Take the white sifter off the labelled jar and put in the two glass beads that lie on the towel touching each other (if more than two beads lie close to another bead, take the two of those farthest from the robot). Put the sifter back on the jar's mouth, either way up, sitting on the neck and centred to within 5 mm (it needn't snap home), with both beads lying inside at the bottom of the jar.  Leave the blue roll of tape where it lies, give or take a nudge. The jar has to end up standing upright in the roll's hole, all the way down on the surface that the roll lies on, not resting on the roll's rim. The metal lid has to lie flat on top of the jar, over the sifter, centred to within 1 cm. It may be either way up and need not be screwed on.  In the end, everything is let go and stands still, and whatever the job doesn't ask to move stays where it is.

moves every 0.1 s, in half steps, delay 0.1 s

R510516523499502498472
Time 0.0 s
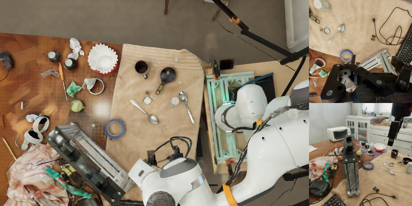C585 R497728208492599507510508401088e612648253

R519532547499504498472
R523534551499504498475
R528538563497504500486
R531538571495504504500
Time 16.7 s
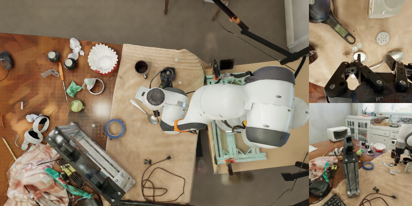C585 R498801276497600500524501403066e578651261

R471510525501500492500
R476514521501498492500
R479516518499500493500
R482518516499500493500
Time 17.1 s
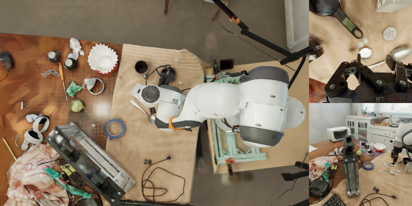C585 R495801278497600500524501403066e575652262

R482518516499500493500
R482518516499500493500
R480516514499500493500
R485514513499500493500
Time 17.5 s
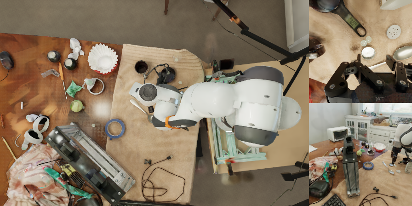C585 R492802280497600500524501403066e572653262

R489510509499500493500
R492508506499500493500
R495506504499500493500
R495504504
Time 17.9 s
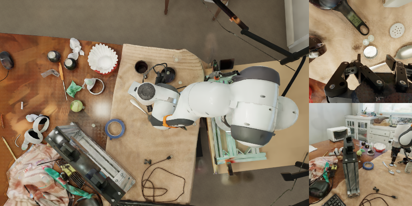C585 R491803281498600500524501403066e570654262

R497504503
R495504504
R497504503
R500504503
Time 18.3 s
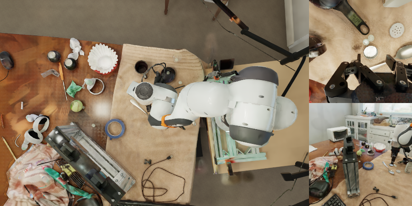C585 R491804281500600500524500403066e569655262

hold
hold
hold
hold
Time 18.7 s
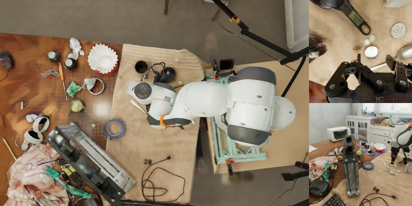C585 R491804282501600500524500403066e568655262

R500498497
R500498497
R500498497
R500498497
R500498497
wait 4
R502512499
R502524499
R500532497
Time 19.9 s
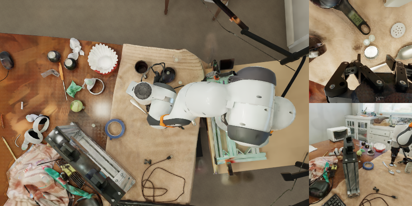C585 R491804282501600500524499403066e568655262

R500538497
R497534500
R494532500
R492530499
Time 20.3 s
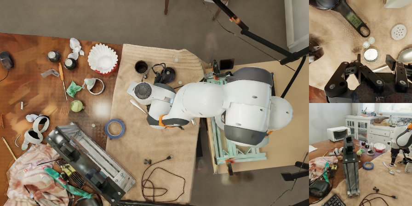C585 R492807281502600499524499403066e566656262

R490530498
R490532498
R490532498
R489526499
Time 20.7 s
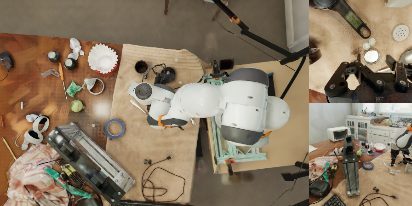C585 R492810281502600499524499403066e564657262

R489520499
R487516500
R487512500
R487512500
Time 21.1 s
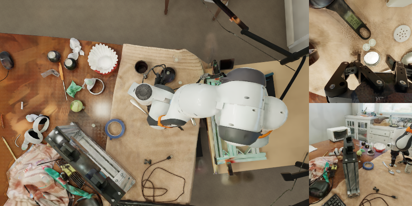C585 R492811281503600500524499403066e563658262

R490510501
R494510502
R498506504
R498502504
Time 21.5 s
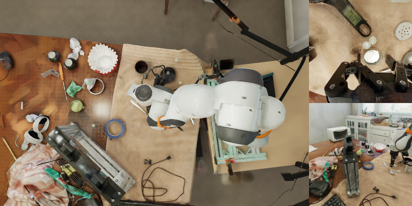C585 R491813281501600500524500403066e561659262

hold
hold
R502496499
R503496497
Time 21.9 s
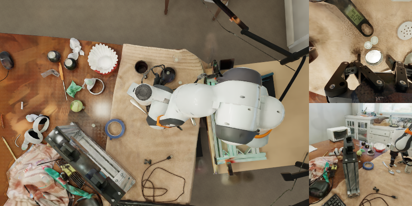C585 R490813281501600500524500403066e561659262

R503498497
R504498499
R503498500
R503498500
R503498500
R503496500
R503498500
R503498500
R503498500
R503498500
R503498500
R503498500
R503498500500500500460
R503498500500500500460
R503498500500500500460
R503498500500500500460
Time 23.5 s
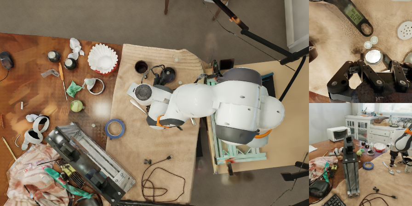C585 R490813281501600500524500403053e561659262

R503498500500500500460
R503500500500500500460
R498486504500500500460
R492474509
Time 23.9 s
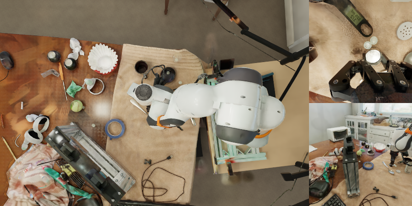C585 R491813281501600500524500403043e561659262

R480474523
R473478531
R470488533
R469498532
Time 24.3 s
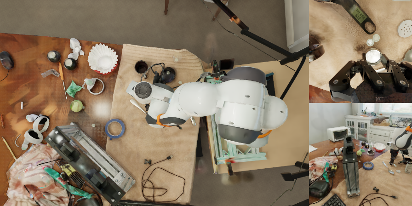C585 R489810283499600500524500403043e563658263

R471506528
R473512523
R474518519
R476526515
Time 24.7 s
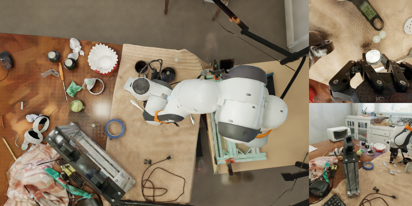C585 R486808287499600500524500403043e563658264

R481532511
R482536510
R482532507
R481526506
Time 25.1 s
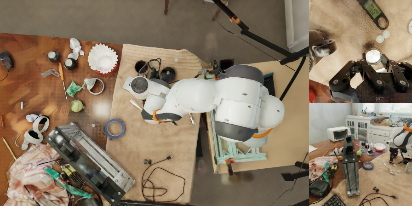C585 R486809288499600500524500403043e561659264

R481520503
R481518503
R483516501
R486516502
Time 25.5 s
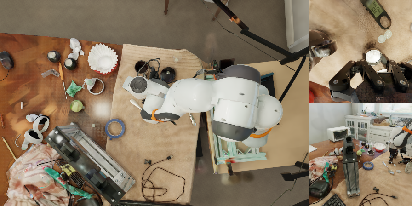C585 R485811289500600500524500403043e560660264

R489512499
R494508500
hold
hold
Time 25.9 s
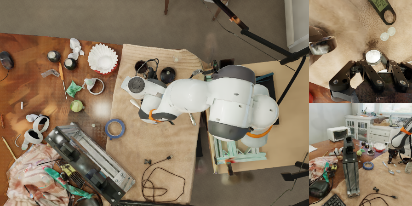C585 R483813289501600500524500403043e557662265

R502496499
R503496497
R503496497
R503496497
R504496499
R504496499
R504496499
R504496499
R504496499
R503496500
R503496500
R503496500
R503496500
hold
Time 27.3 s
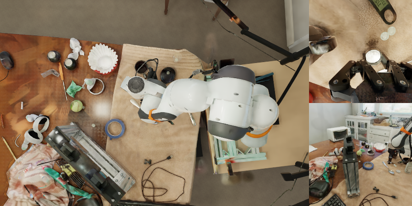C585 R483813289501600500524500403043e557662265

hold
hold
hold
R502502499501500502514
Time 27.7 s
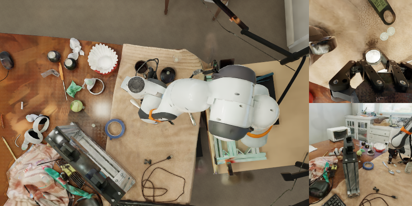C585 R483813289501600500524500403043e557662265

R500500500501500502510
R498500501501500502510
R497500500501500502505
R504476499501506502500
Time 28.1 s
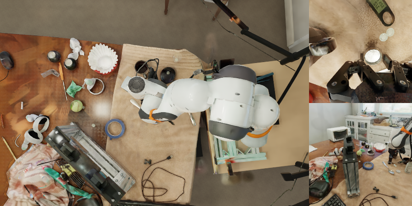C585 R484812289501600500524499403054e558661265

R512454498501512502500
R529444497501524502500
R546442492500534500500
R553456489502538499500
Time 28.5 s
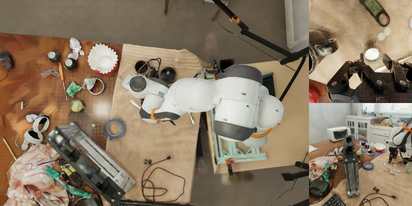C585 R485808289499600499518500402054e561659265

R554470486500534497500
R545482488502530496500
R535490491502522496500
R527496495503518497500
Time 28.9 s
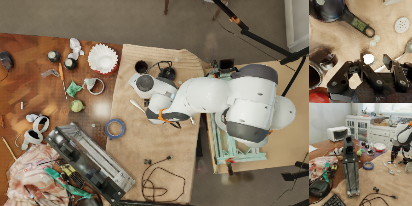C585 R491803288499600498502498400054e569655264

R521502497503516497500
R520506499503516497500
R518508500504516499500
R513508500504514499500
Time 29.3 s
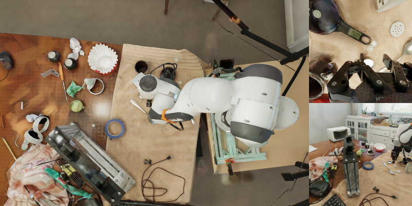C585 R495804287500600498494498400054e571654263

R506504500506510500500
R498502501506506500500
R495500504507504502500
R494498505505504503500
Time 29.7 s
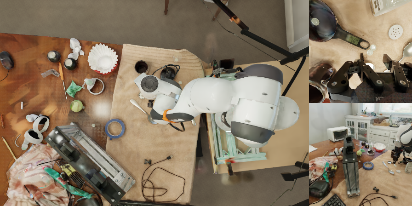C585 R497805286501600497490498401054e571654263

R494498505505502503500
R495500504
hold
hold
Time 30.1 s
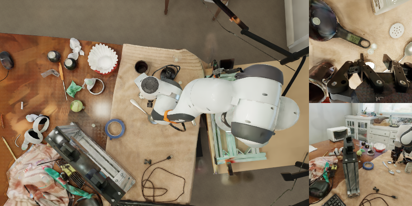C585 R496804287500600499489499401054e571654263

hold
hold
hold
R500514500500500500486
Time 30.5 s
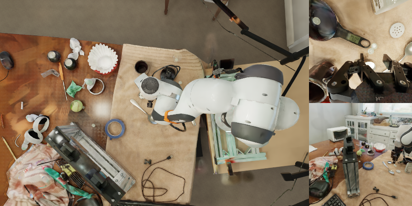C585 R496804287500600500489500401054e571654263

R500524500500500500486
R500532500499500498488
R497538500
R494534500
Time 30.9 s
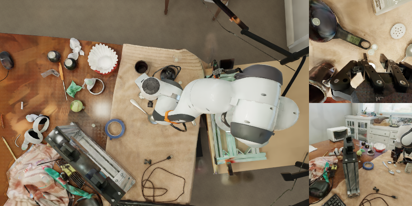C585 R497806287499600500489500401039e571654263

R493532498
R490532498
R490532498
R489534499
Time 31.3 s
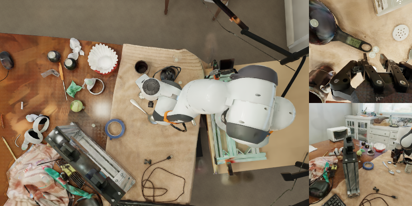C585 R498809287500600501488501401039e568655263

R489532499
R490526501
R488520502
R487516503
